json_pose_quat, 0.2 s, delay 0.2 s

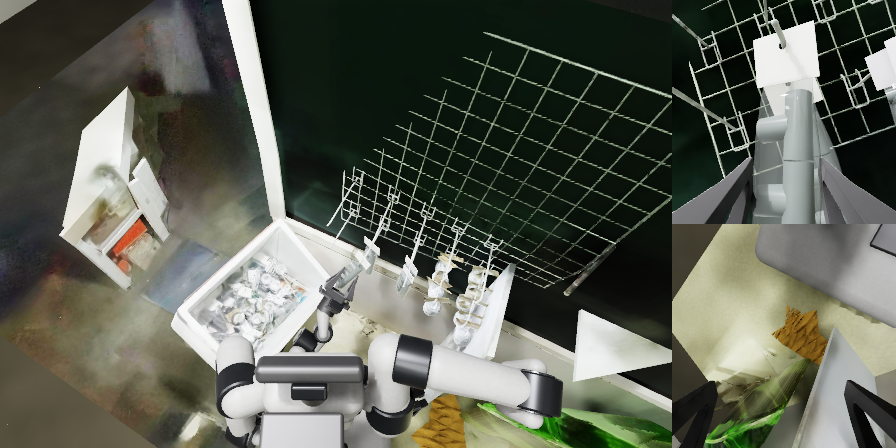R 19 -235 578, -40 -7 -91, 84 36 -40, 89. L 349 -77 704, 72 -54 43, -43 -84 -33, 44. Camera -126 -45 1822, 50 1 -86, 1 -100 0
{"right": {"position": [0.019, -0.235, 0.578], "rotation": [0.149, -0.545, -0.812, 0.146], "gripper": 0.089}, "left": {"position": [0.349, -0.077, 0.704], "rotation": [0.114, 0.465, -0.261, 0.838], "gripper": 0.044}}

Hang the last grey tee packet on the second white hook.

{"right": {"rotation": [0.149, -0.545, -0.812, 0.145]}, "left": {"position": [0.356, -0.083, 0.701], "rotation": [0.111, 0.466, -0.246, 0.843], "gripper": 0.028}}
